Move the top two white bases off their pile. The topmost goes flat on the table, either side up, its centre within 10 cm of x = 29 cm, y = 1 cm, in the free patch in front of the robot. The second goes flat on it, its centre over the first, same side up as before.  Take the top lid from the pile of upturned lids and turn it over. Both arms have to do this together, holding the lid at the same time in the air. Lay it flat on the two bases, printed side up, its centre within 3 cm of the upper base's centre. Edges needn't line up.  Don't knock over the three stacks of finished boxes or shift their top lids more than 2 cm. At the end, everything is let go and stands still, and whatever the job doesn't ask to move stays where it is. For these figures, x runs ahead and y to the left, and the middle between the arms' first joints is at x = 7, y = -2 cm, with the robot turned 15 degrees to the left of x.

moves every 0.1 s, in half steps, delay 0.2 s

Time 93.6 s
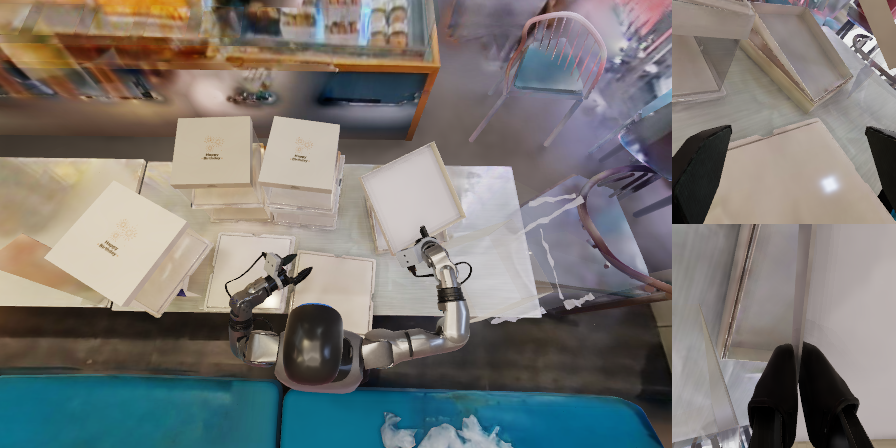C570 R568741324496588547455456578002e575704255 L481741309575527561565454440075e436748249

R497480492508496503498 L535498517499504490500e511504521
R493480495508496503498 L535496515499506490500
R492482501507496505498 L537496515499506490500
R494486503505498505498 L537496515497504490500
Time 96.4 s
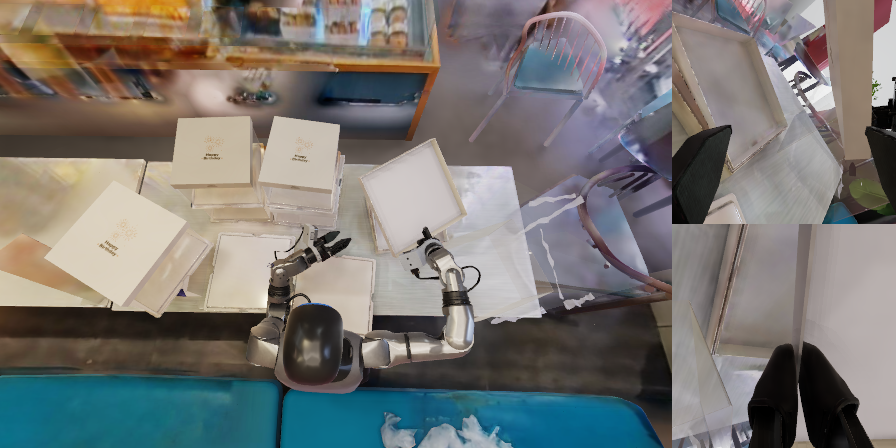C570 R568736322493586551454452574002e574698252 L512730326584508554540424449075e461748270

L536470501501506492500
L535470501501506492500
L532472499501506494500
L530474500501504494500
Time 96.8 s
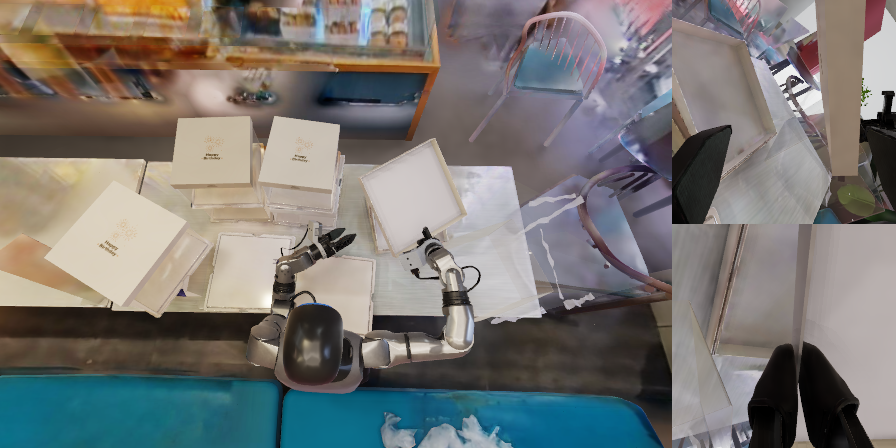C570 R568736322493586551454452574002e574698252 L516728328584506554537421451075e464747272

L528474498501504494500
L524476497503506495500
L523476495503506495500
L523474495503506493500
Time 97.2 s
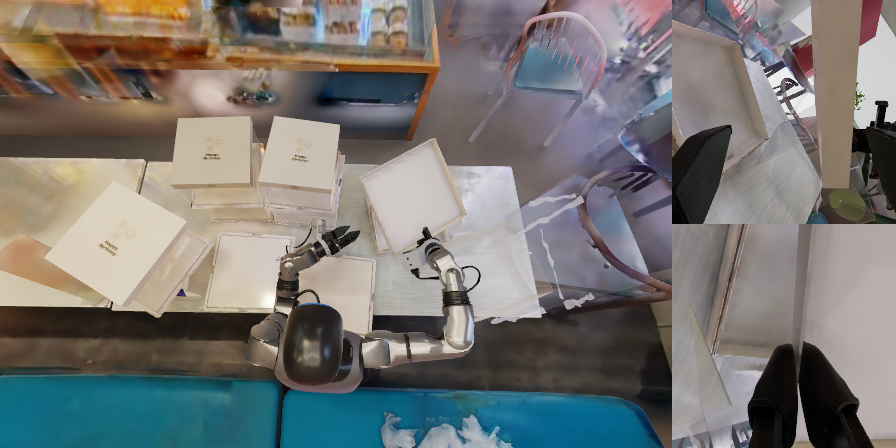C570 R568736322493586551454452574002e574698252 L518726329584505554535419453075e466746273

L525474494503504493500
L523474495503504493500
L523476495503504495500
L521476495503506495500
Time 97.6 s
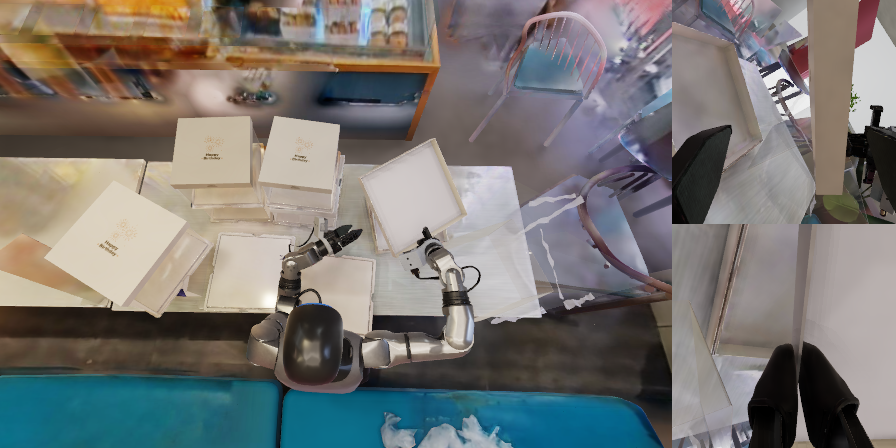C570 R568736322493586551454452574002e574698252 L520725330584503554532417454075e467745274

L521476495503506495500
L521476495503506495500
L521474493503506495500
L519476493503506495500
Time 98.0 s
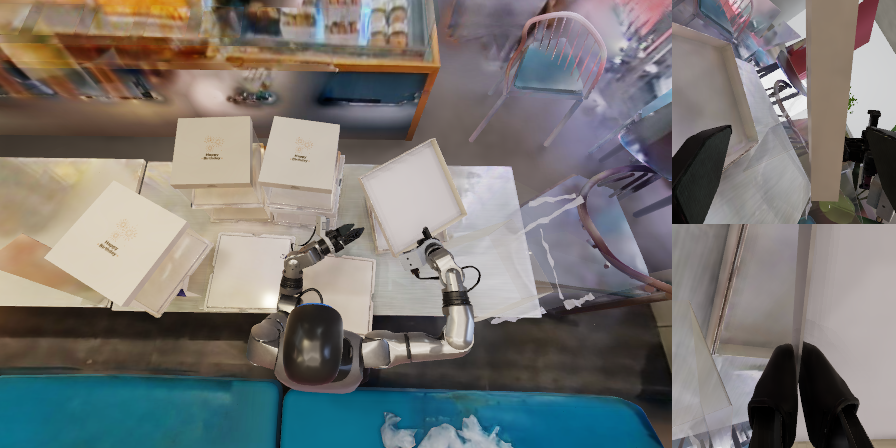C570 R568736322493586551454452574002e574698252 L521724331585503553531416455075e468744275

L519476491503504493500
L521474491503506492500
L523472491503506492500
L521476493501506492500
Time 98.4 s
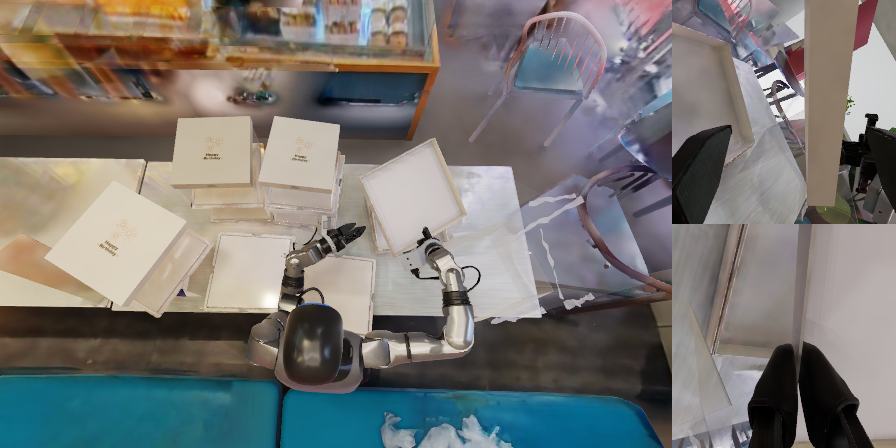C570 R568736322493586551454452574002e574698252 L522723331584502553529415456075e469744275

L521472493501506492500
L521472493503506492500
L519474491503506493500
L517478490505506495500
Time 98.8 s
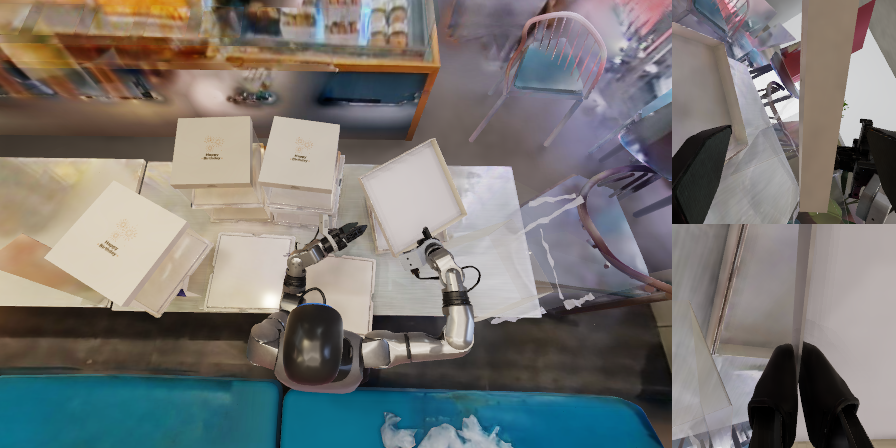C570 R568736322493586551454452574002e574698252 L524723332585501553527413459075e470743275

L514476488506506497500
L514476488508506497500
L514476488506506497500
L516476488508506497500
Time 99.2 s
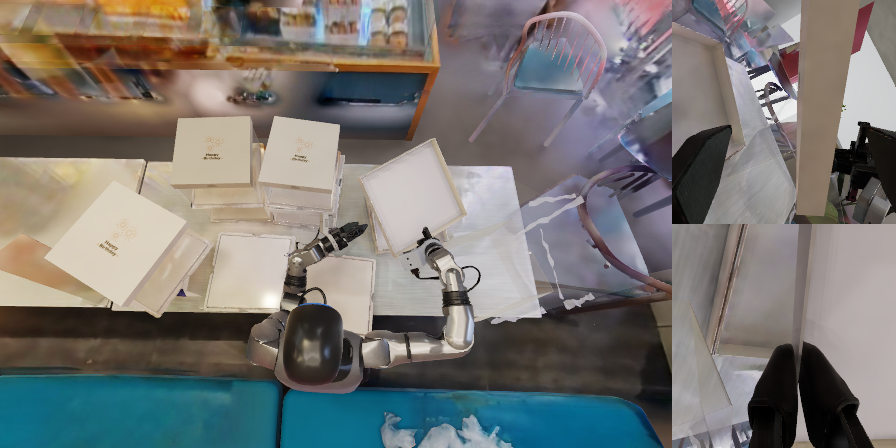C570 R568736322493586551454452574002e574698252 L524723332584501554526412460075e471743275

L516476488508506497500
L516476488508506497500
L514478488506506497500
L514478488506504497500
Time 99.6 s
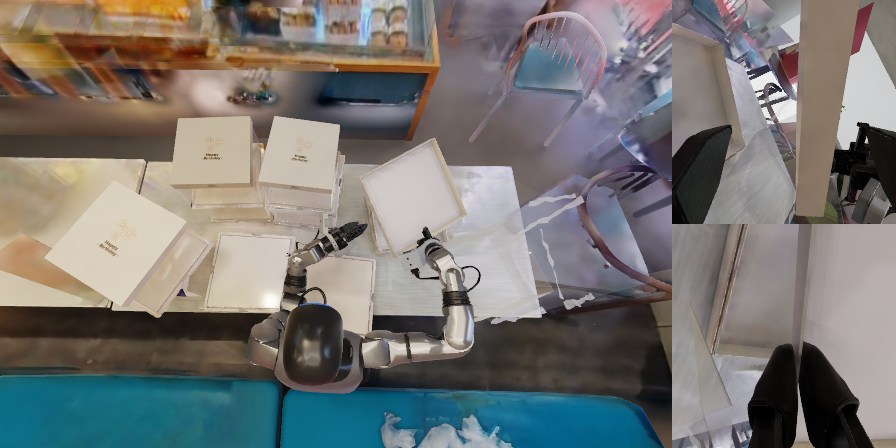C570 R568736322493586551454452574002e574698252 L524723332584500554526412459075e471743275

L511484490506504497500
L511484490506504497500
L509488491504504499500
L509490493
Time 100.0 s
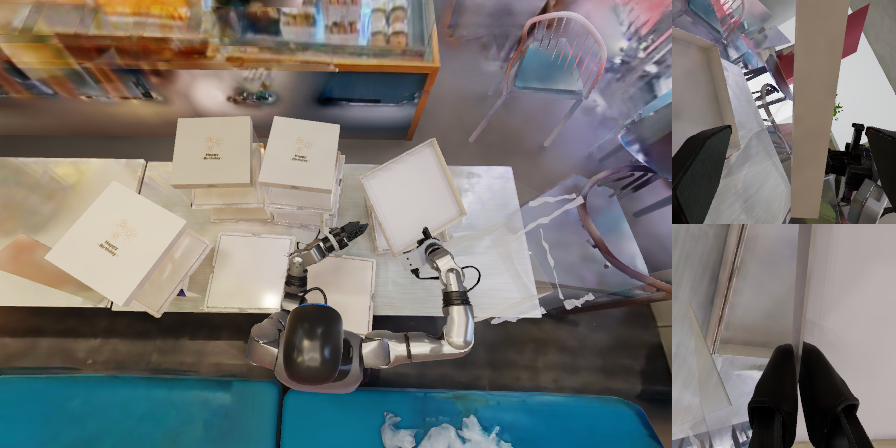C570 R568736322493586551454452574002e574698252 L524721332585498553524413458075e471743275

L509490493
L509488491504504499500
L509488491504504499500
L520486497504504499500
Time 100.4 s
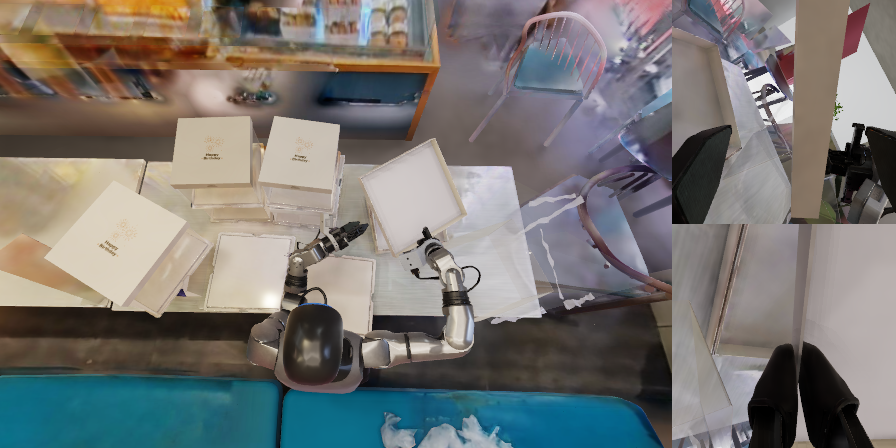C570 R568736322493586551454452574002e574698252 L524722332584499553525413459075e472743275

L531484502504504499500
L540486508
L538490509
L538490509
L538490509
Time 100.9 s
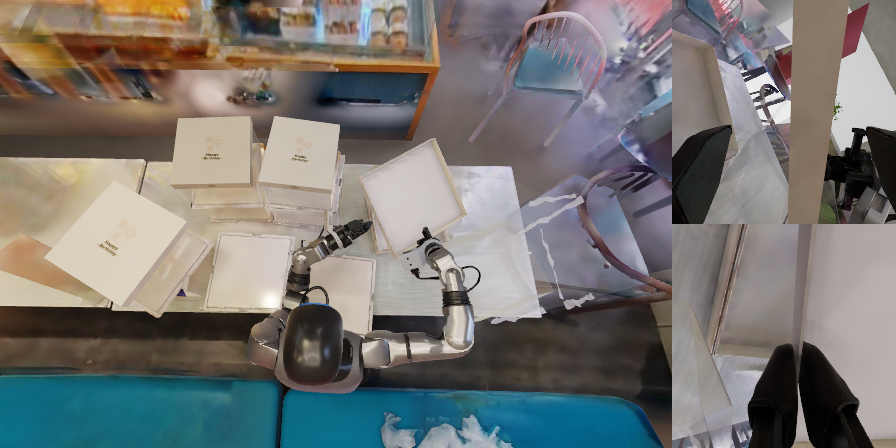C570 R568736322493586551454452574002e574698252 L528721334585499553525413458075e473741277

L540488508
L531490506
L531490506504504499495
L531488506504504499495
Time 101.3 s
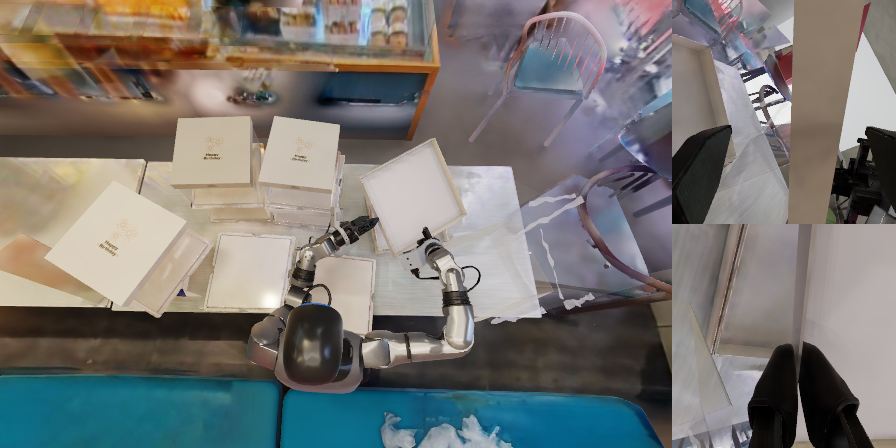C570 R568736322493586551454452574002e574698252 L533721337585499553525412459075e475738279

L529488502504504499483
L520488499504502499485
L513488494504502499460
L513486492506504499460
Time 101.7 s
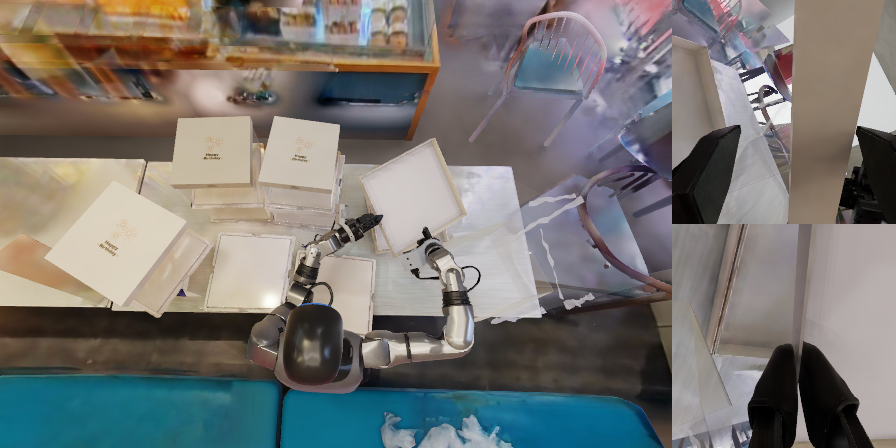C570 R568736322493586551454452574002e574698252 L536721338585499553525412459058e476736280

L509490495504502501460
R497494505 L506494499502500502470
R497494505 L504494499502500502470
R497494505 L504494499502500502470
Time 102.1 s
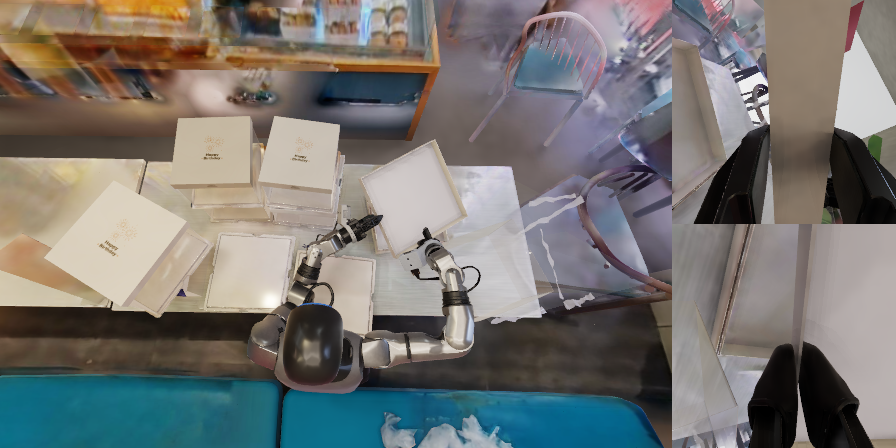C570 R568737322493586550454453575002e574698252 L537719337586497551522412457030e477736281

R495494511511498505498 L504488499509498507490
R492494515517496508498 L504480499516496512490
R489494524526494514498 L506470497527496518490
R486490530531492520498 L507460495531494522490
R489492522522494515498 L507470495525496517490
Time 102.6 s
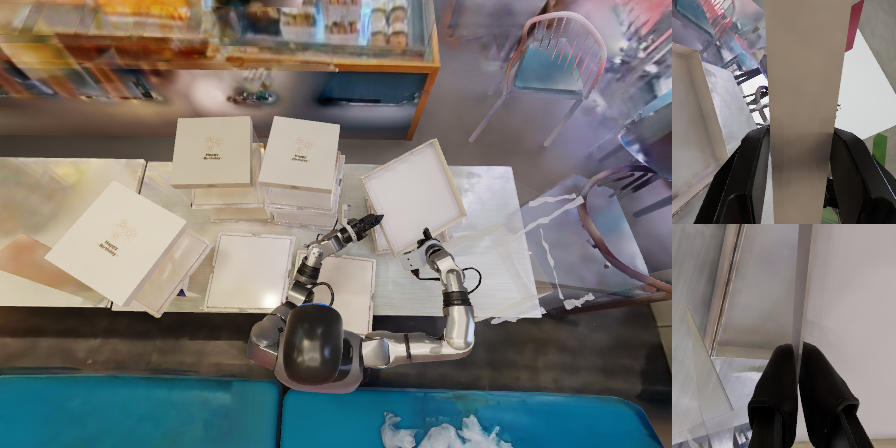C570 R568737324489582556455446571002e574697252 L537717337585497552526416452031e476735281

R489490522524496515498 L507470495527496516490
R485494524529496518498 L507470493529496520490
R485492522527496518498 L507472493527496518490
R483492525529494520498 L507470491529496520490
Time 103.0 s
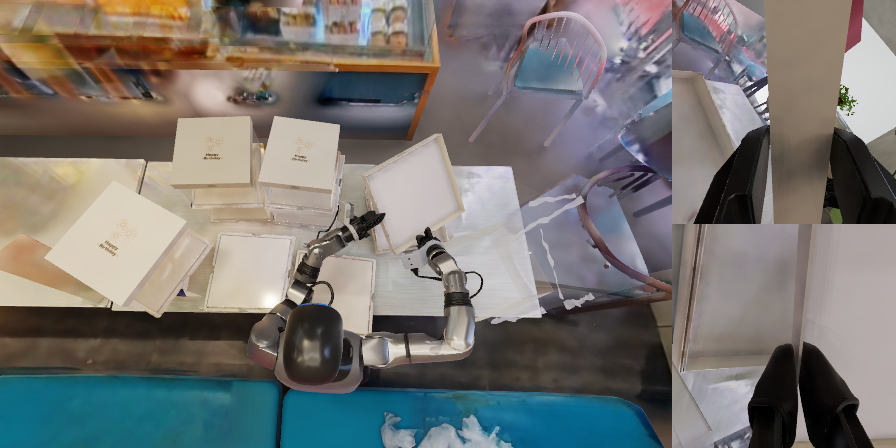C570 R567737327481572567459432561002e574697251 L538712337584497554535427441031e476733283

R481492525533496521498 L508470489532498524490
R485492520527496518498 L508476489527498520490
R483488521529498518498 L508476485527500520490
R479486523533496519498 L508472485532498524490
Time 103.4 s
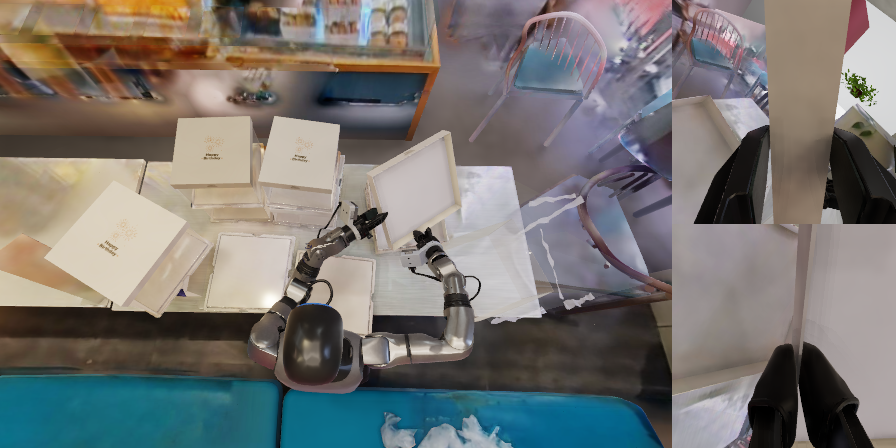C570 R564737331472557577467419548002e575701251 L538708336584497555543442431030e475731285

R482486519527498518498 L508478485527500520490
R481484519529498518498 L508478485529500520490
R477480520533498519498 L509476480534502523490
R482484517527500516498 L508482485527500520490
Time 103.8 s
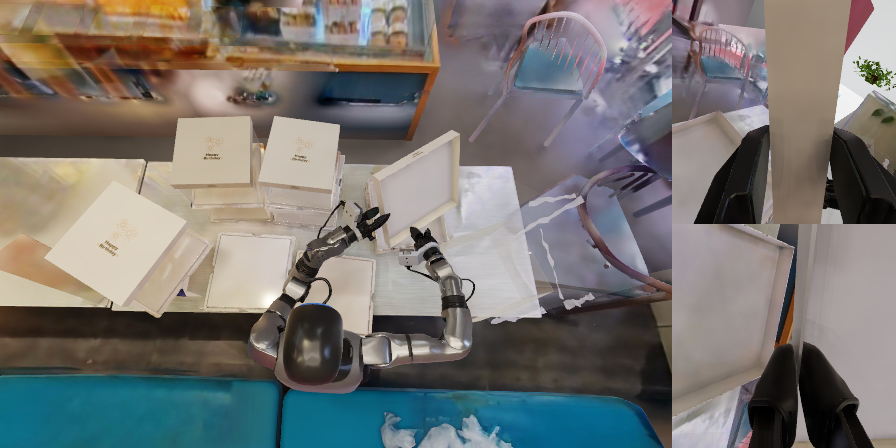C570 R562736334467542584475410536002e575706251 L539704334583497555549457424030e474729287

R482482515529500516498 L508484483527502520490
R478480515533500519498 L507482481532502524490
R480482513527500516498 L506486483525502521490
R479478511529502516498 L503486481527502520490
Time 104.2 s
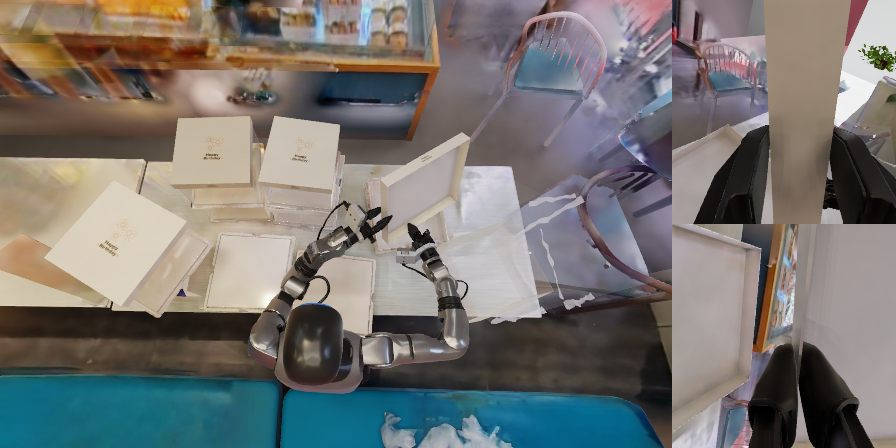C570 R559734337464523590487403519002e575712251 L540700332584497554552478417031e473726288

R479476511533502517498 L505486477531502522490
R481478511529502516498 L505490481525502521490
R483474509528502514498 L507488479527502520490
R481470509533504517498 L506488475531504522490
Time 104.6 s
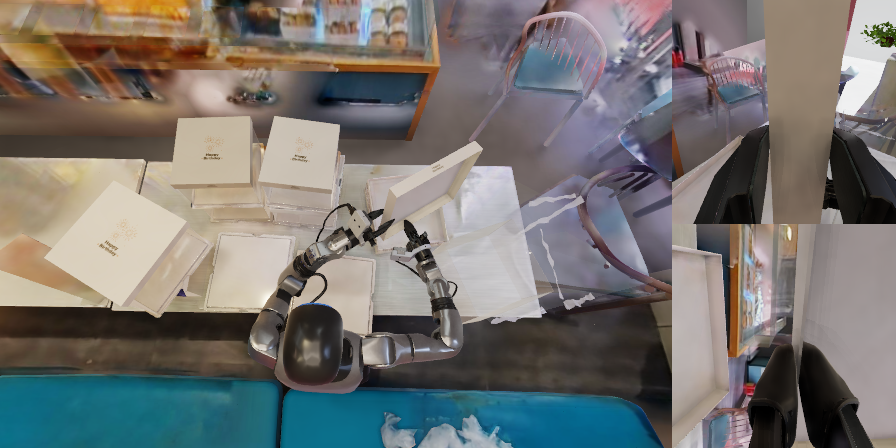C570 R556732339464504593497400503002e574719251 L540698328586497552552497414031e471724290

R481466509539506521498 L508488469538506525490
R483466507539508521498 L508490469538506525490
R488472504530506514498 L506494475527506520490
R488472502530506512498 L505496477527506518490
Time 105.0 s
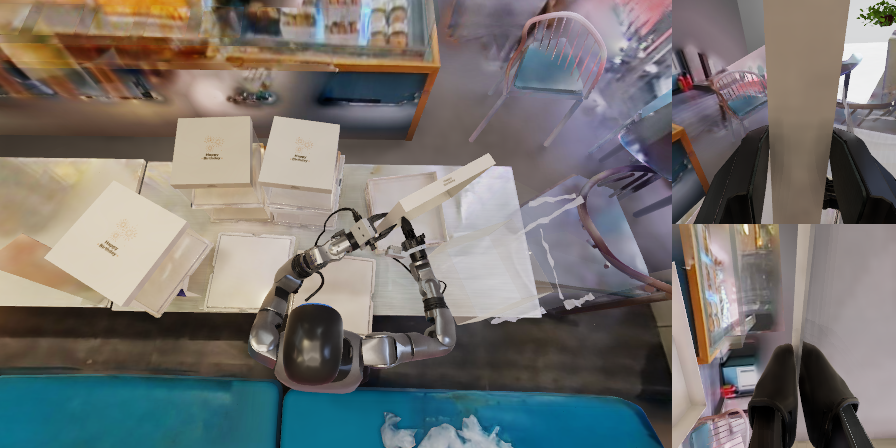C570 R554728340469482593508402484002e572726253 L542695324588497548548519414031e469721292

R490468499532506514498 L506496475529506518490e496490503
R490472499528506512498 L505498477527504516490e498492502
R493470497528506512498 L505498477527504516490
R493466495532508512498 L504496473529506516490
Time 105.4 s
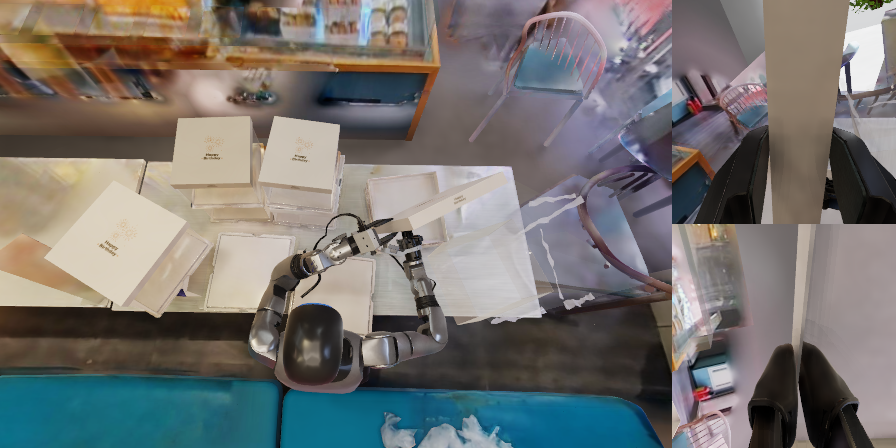C570 R553724340475465590515407467002e569731255 L543693319590497544542537417031e468718293

R493468495530506512498 L503498477527506516490
R495468493530508510498 L503500477526506514490
R499466490530508510498 L504498475528506514490
R499468490528508510498 L504498475526506512490
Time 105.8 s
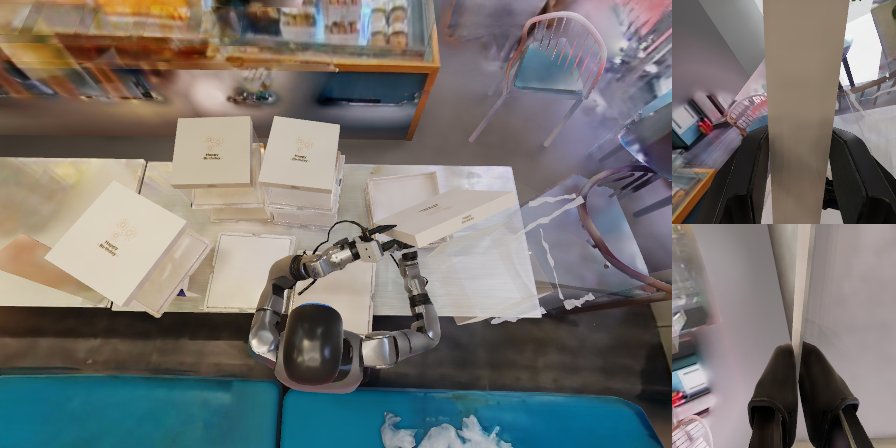C570 R554720340482449584519414452002e566735257 L544692314592497539534553422031e467716293

R501468490527508508498 L505500479526506512490
R501470490525506506498 L503500481524506511490
R500470488525506506498 L503500481522504509490
R499474490521506507498 L502500484520504509490
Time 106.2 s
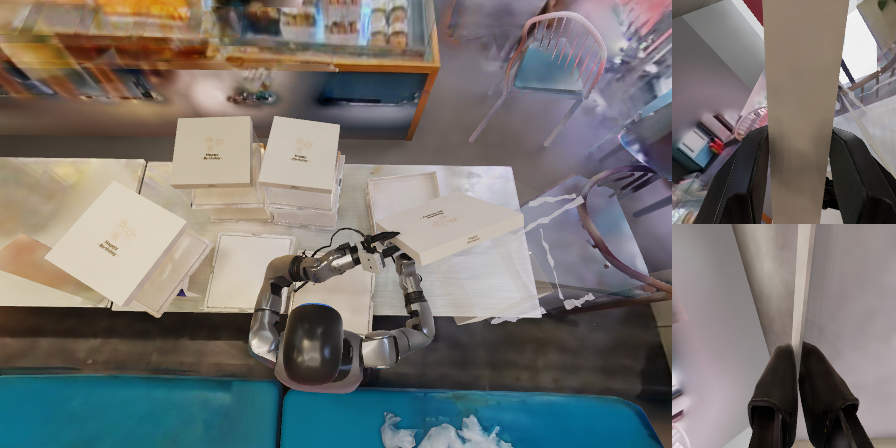C570 R555715338490435576520424438002e563738259 L545691309594496533527566430031e465714294

R495480493515504504498 L501500492513502506490
R497480492514502502498 L499500494511502506490
R499480492514502502498 L501500494511500505490
R499478492515502504498 L501500494513502506490
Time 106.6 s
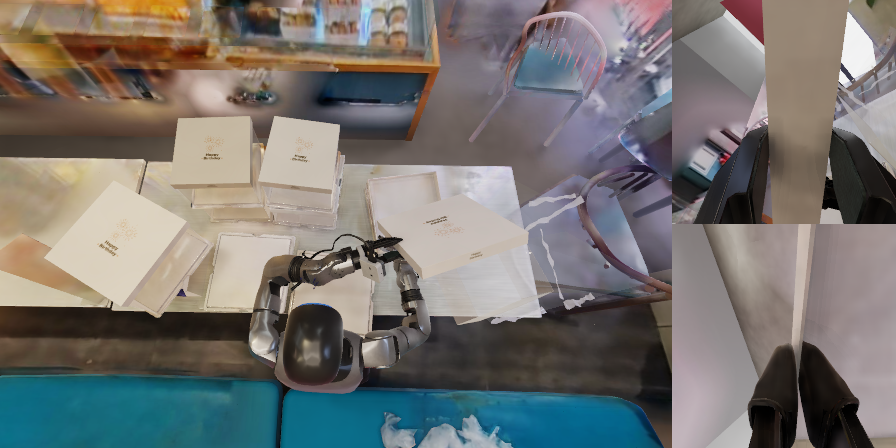C570 R556713336495429570520431431002e562739260 L546691306596496529522573436031e465712294

R497480492513502504498 L501498494513502504490
R497480492513502504498 L499498496511502505490
R495482493512502502498 L499500496511500505490
R493484495510500503498 L500498498509500505490
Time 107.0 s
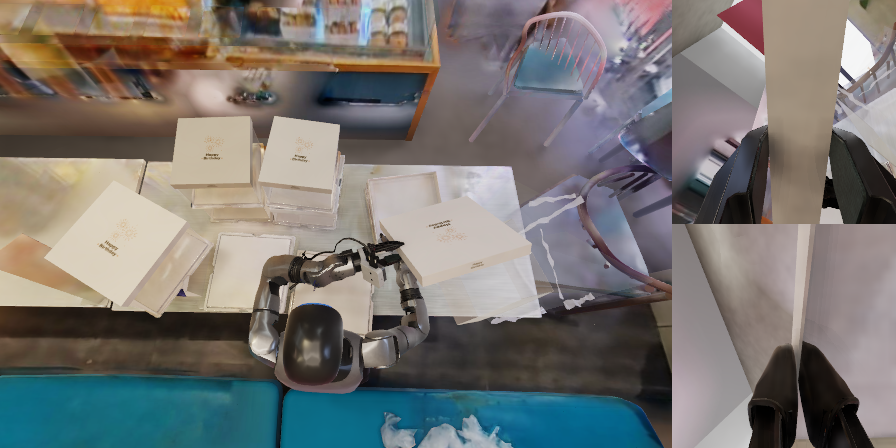C570 R558711335498424565519436425002e561739261 L546691303597496526519578441031e464711295

R492486497508500503498 L498498502507498503490
R492486497506498501498 L498498502505498503490
R493486495508500501498 L498498502507498503490
R493486495508500501498 L500498500507498503490
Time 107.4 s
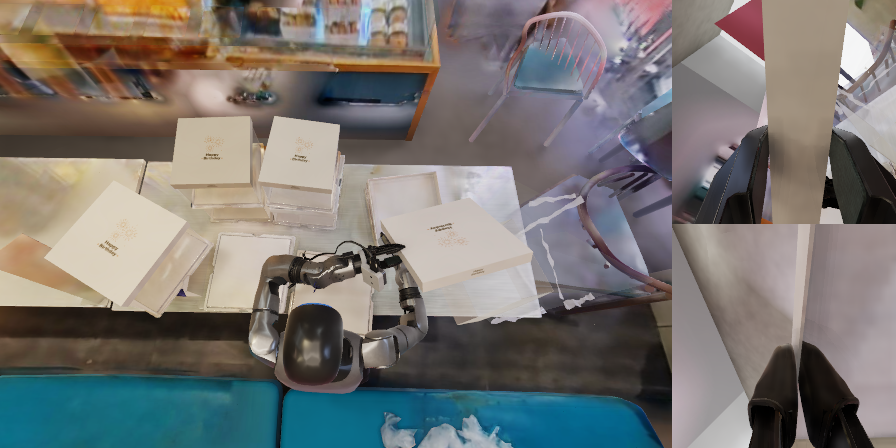C570 R558710334501421561518440422002e560740261 L547692302597496524517581444031e464711295

R495486495508500501498 L498498500507500503490
R493486495508500501498 L498498502507500503490
R495486495508500501498 L498498502507500503490
R493486495508500503498 L500498502507498503490
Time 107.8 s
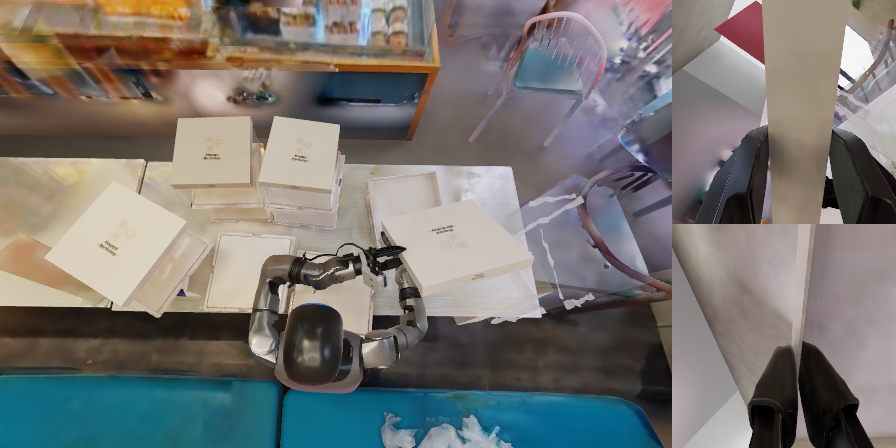C570 R559708333502419558517443420002e560740262 L547691300597496522516583446031e464710295

R493486495508500501498 L500498502507498503490
R493486495508500501498 L498498502507498503490
R493486497508498501498 L498498502506498501490
R492488499506498501498 L497498507
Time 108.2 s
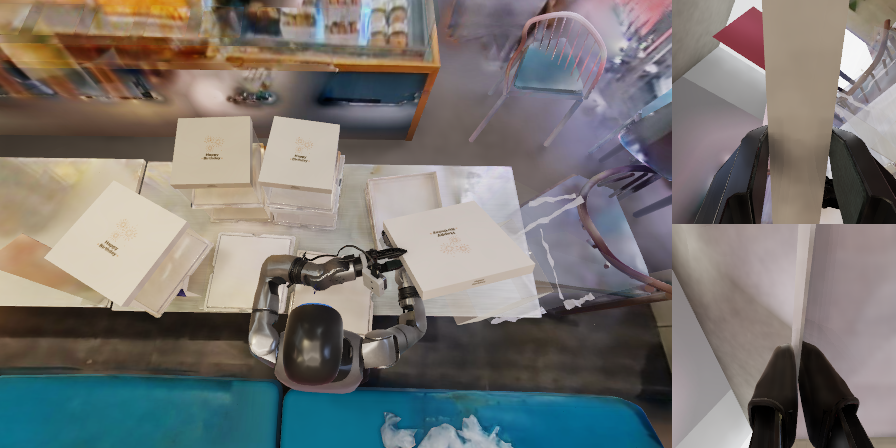C570 R560707332504417555516446417002e559740262 L548692299598496521514585449031e464710295

R490492499 L497498508
R490492501 L497498508
R490492501 L497498510
R488492502 L497498510
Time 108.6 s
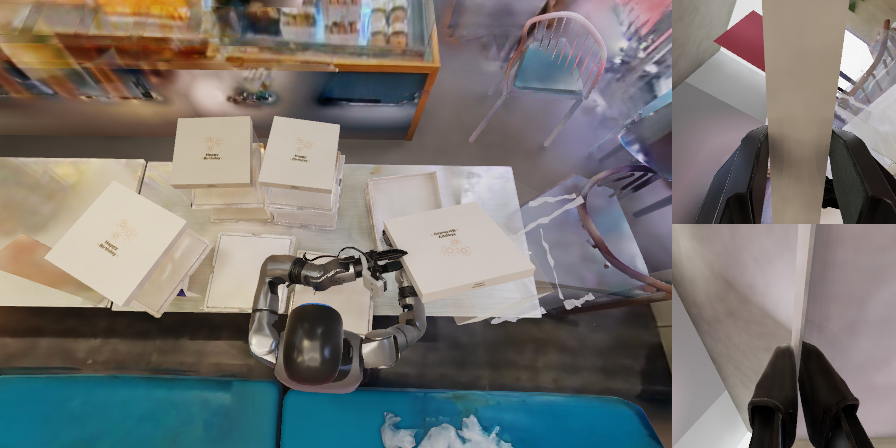C570 R560707332504416553516448416002e559740263 L548692298598496520514586451031e464710295

R488492502 L497498510
R488492502 L497498510
R488494502 L497498510
R488492502 L497498508
R490492501 L497498508
R490494499 L499498506
R490494499 L499498506
R490494499 L499498506
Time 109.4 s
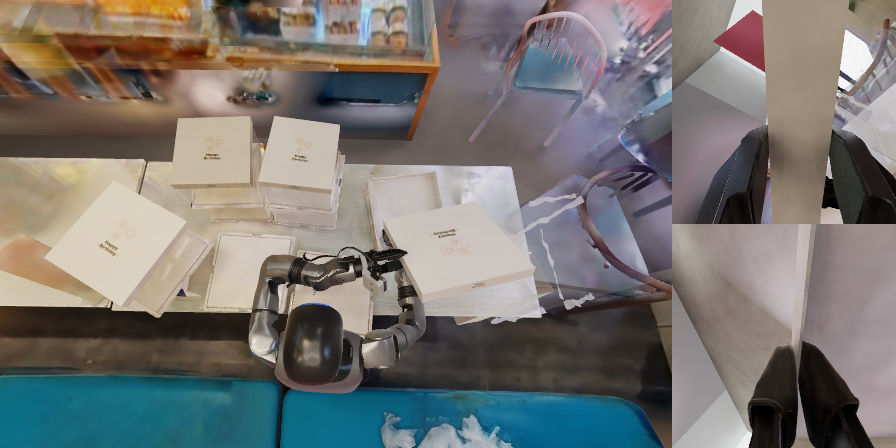C570 R560707332505416553516448416002e559740263 L547692298598496520513586451031e464710295

R490494499 L499498506
R490494499 L499498506
R492496501 L499500506
R492496501 L499502506
R492496501 L499502506
R494496499500498500538 L499502504
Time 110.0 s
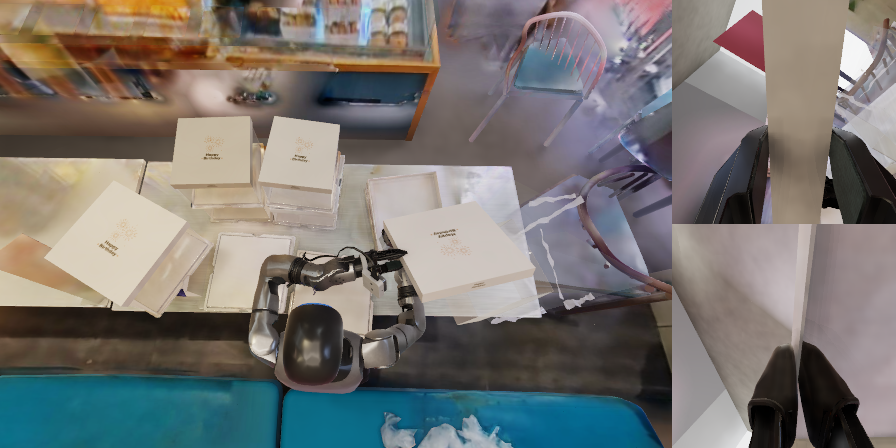C570 R560706332505416553516448416002e559740263 L547691298598496520513586451031e464710295

R494496499500498500538 L499502506
R494496499502498500527
R494500501500498500508 L501492494
R494502501 L501492492
R494502501 L501492492
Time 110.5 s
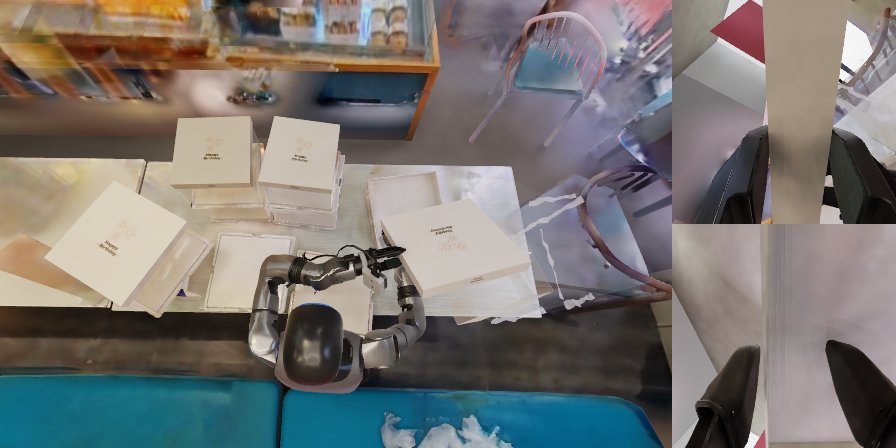C570 R560706332505415553516448416039e559740263 L547693300597499523513586451030e464709295

R494502501 L501492492
R493508497 L498482498506504497490
R493514493 L493474505508504499490
R493514493 L492470503510504499490
R493518493 L489462508511502494490
R491520491 L485460510513500494490
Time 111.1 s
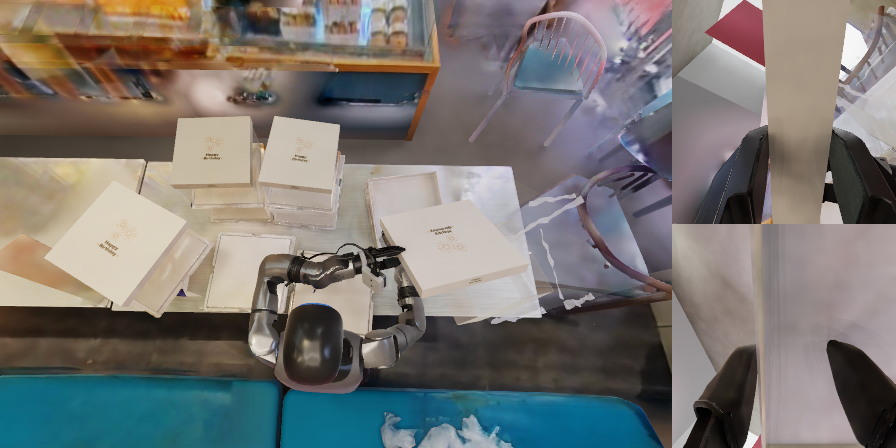C570 R560707331505415553516449416039e559740262 L546692301598502522509587452031e462708295

R491524491 L484458512515500494490
R493520497 L481474511515500492490
R496518503493498497500 L480492505515502490490
R497516508492500497500 L482504488515508490490
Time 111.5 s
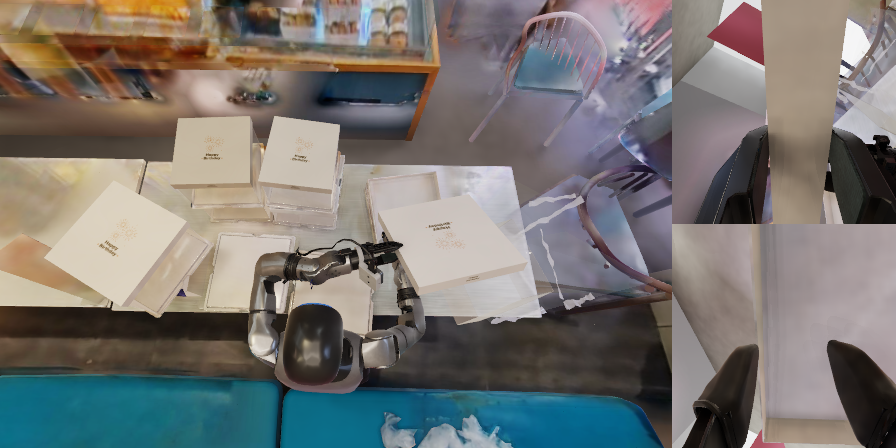C570 R560708329506415552516450415040e559741261 L543690305597501524510590457030e460707295

R499514508490500497500 L484508484515508490490
R501514510490502499500 L484506484514508488490
R501514510490502499500 L484508484514508488490
R503514510492502499500 L484508484517508490490
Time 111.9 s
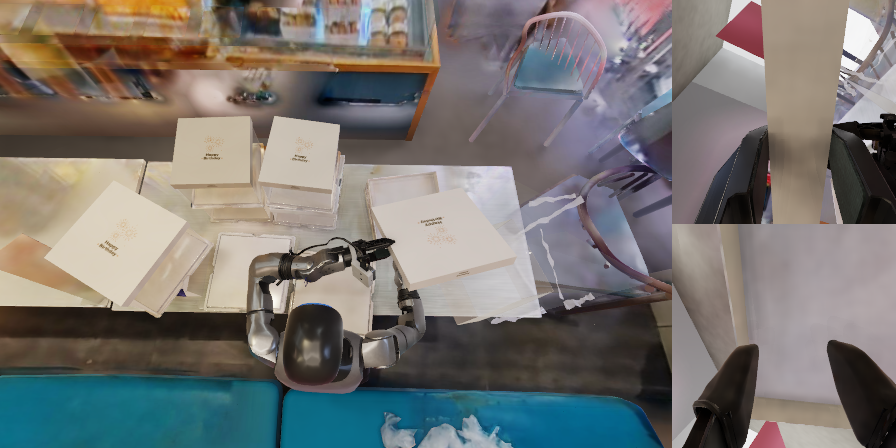C570 R561710330506416555514446417040e559741261 L540694306597498523511591461030e455710295

R503514510492502499500 L485506482515508490490
R505514509492502499500 L483504482515508490490
R503512510492502499500 L479502483515508490490
R503512510492502499500 L477502483515508490490
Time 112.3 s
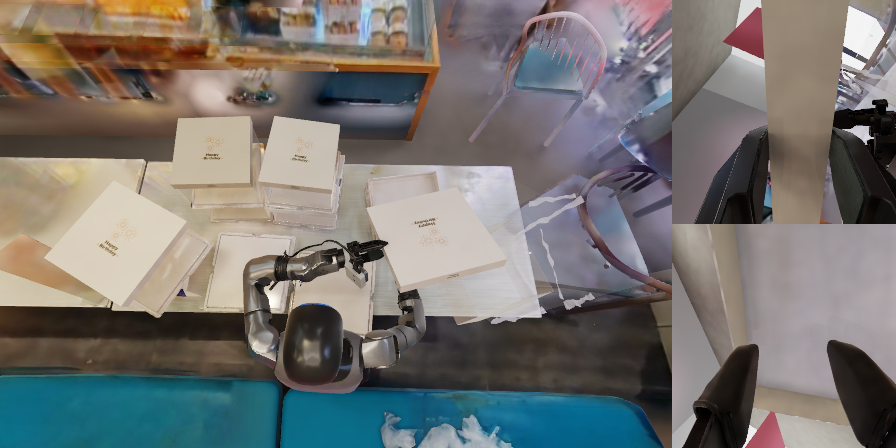C570 R562711332506418557512444418040e559741261 L536698306597494523513593465030e450714293

R505512509492502499500 L477504481515508490490
R505512509492502499500 L479504481515510490490
R505512509492502501500 L479504483515508490490
R503510510492502501500 L479502481513510490490
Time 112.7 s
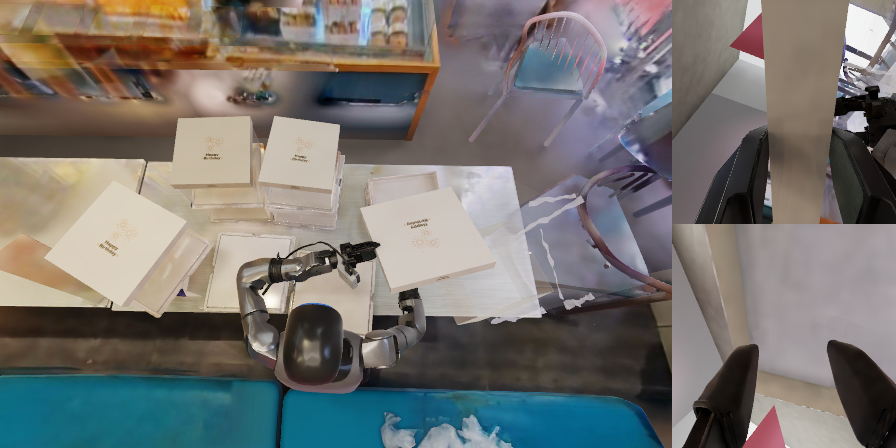C570 R563713333507420560510441420040e559741261 L532702307597491522515594471030e445717291

R503510510492502499500 L479502483513508490490
R503510508492502499500 L479500481513508490490e480520485
R503512508492502499500 L477500481513508490490e479520483
R503512508492502499500 L473498482513508490490
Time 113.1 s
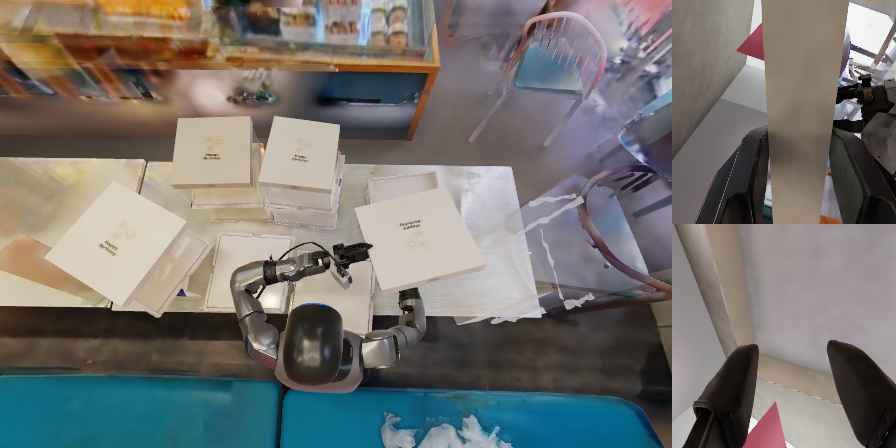C570 R564714334509422562509438422040e559741261 L528706307597489521517595475030e441720288

R505512509492502499500 L473496482513508492490
R505514509492502499500 L475496481513508490490
R505514509492502499500 L475496481513508490490
R503512508492502499500 L475498481513508490490
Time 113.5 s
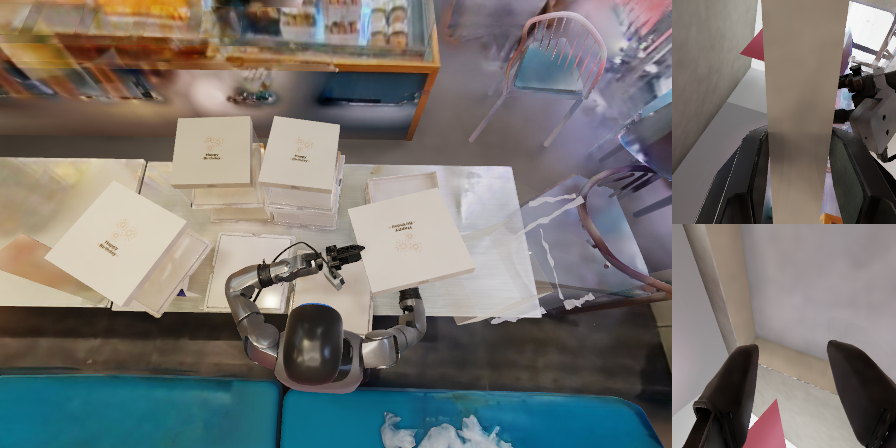C570 R566715335510424564507436424040e559741261 L522709307597487521517596479030e436722285

R501512508492502499500 L476498485511508490490
R501512508492502501511 L474498486511508490490
R501512508492500501511 L474498486509506493490
R501514508490500499506 L472498486509506493490
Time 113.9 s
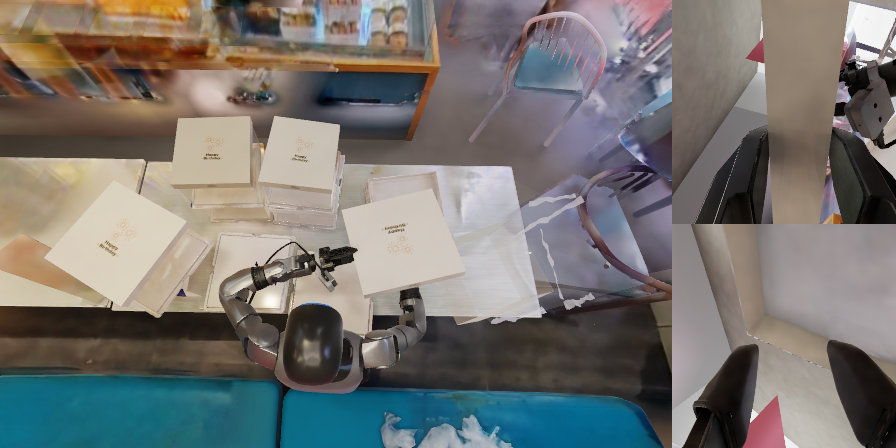C570 R567716336511426567505434425044e559741261 L518712307597484519519597484030e432723282

R501514508490500499500 L473498484509506491490
R501514508492502499500 L473498482509508491490
R501514508492502499500 L471500484509508493490
R501516508492502499500 L471500484509508493490
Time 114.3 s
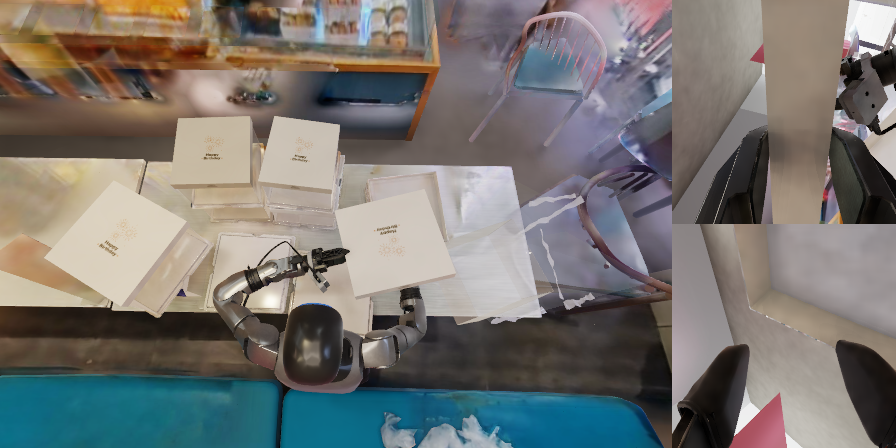C570 R568717337512429569505431428050e559740261 L513714306597483519520597488030e429722279

R499516508492500499500 L474498486509508493490
R499516508492500499514 L476498485509506493490
R497516508490500499514 L474500486507506493490e487506482
R497514508490500499508 L471502484507506493490
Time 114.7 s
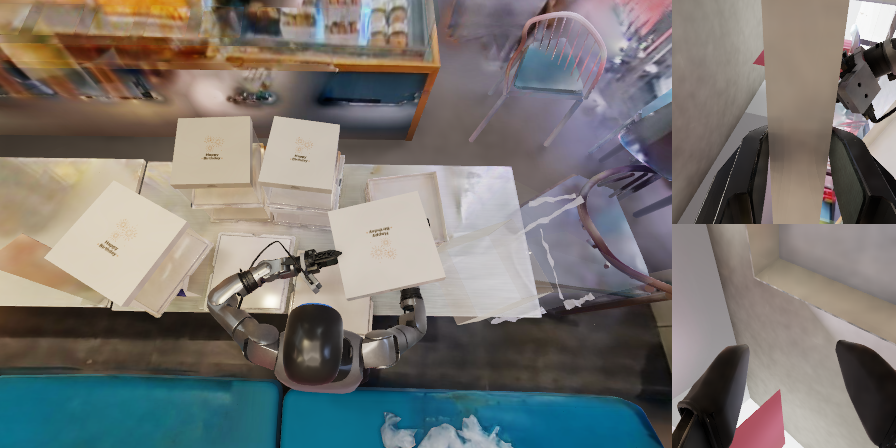C570 R569718338513430571503429430056e559740261 L508717306597482517520598492030e426722276

R497514508490500499500 L471500484507508493490
R497516508492500499500 L471498484509508493490
R497516508492500499500 L471500484507508493490
R499516508492500499500 L471502484505506493490
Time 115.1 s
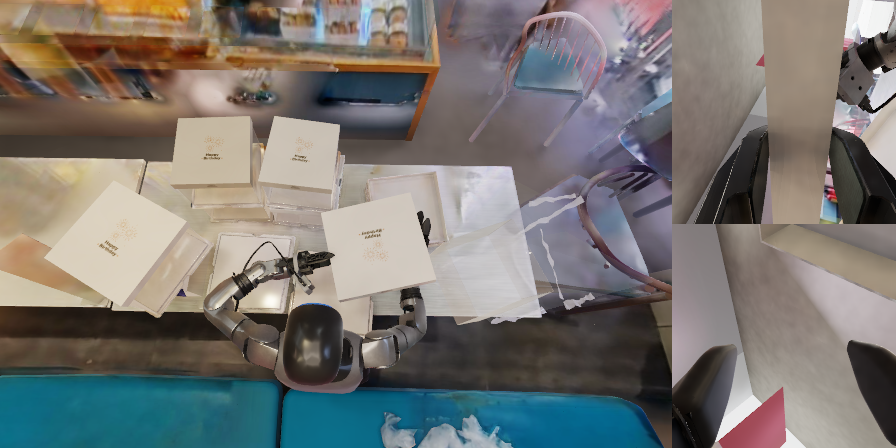C570 R570720339514433573502426432063e559740261 L502720306597481516520598495030e424722273

R497516507490500499500 L474502486505506493490
R497514507492500499511 L473502484505506493490
R497514507492500499511 L473502484505508495490
R497514507492500499507 L473504484503506495490
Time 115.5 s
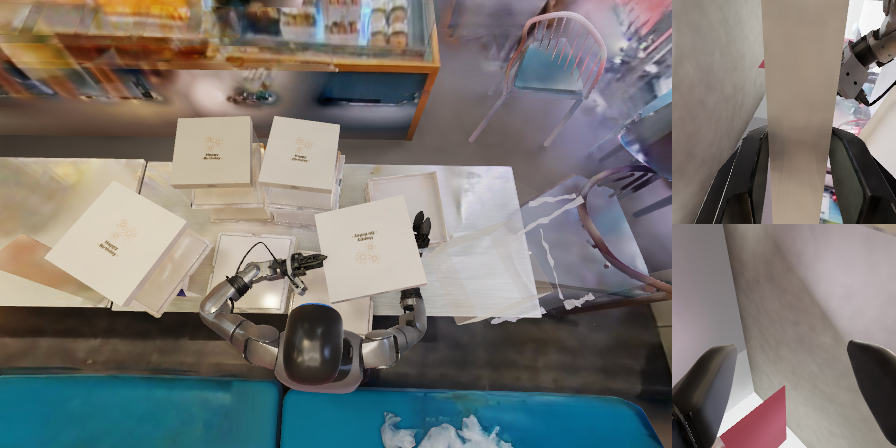C570 R570721339515435575500424435068e559740262 L497722305597480515520598498030e422722270

R497516507492500499500 L473504484503508495490
R497514507492500499500 L471506484503506495490
R497516507492500499500 L471506484503506495490
R495516507492500499500 L471506484503506495490
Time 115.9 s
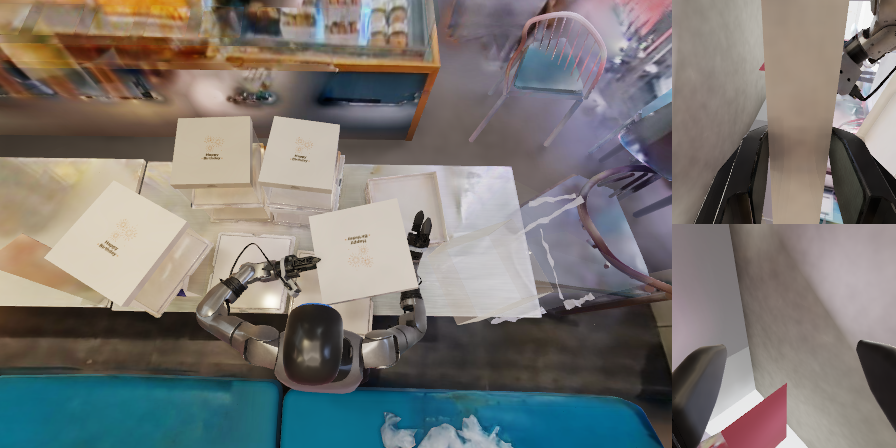C570 R571722340516437576499423437074e559740261 L493725304597481514519598501030e420721268

R495514507492500499500 L476504485503506495490
R495514507492498499507 L475506483501508496490
R493512507494498499507 L475508483500508498490
R493512505494498499500 L475510481500508498490
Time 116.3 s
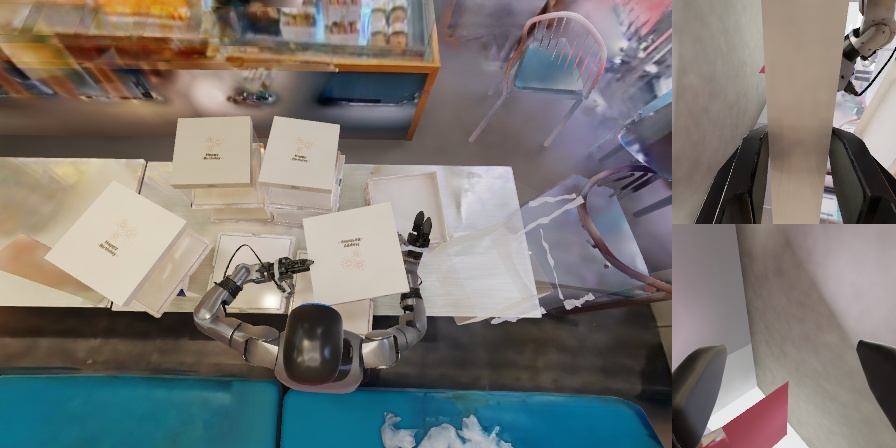C570 R572723341517440578498421439077e559740262 L488728303597481513519598503030e419720267

R495512505494498499500 L475512481500506498490
R493512505494498499500 L475512481500506498490
R493512505494498499500 L475510483
R495512505494498499500 L475510483500506498490
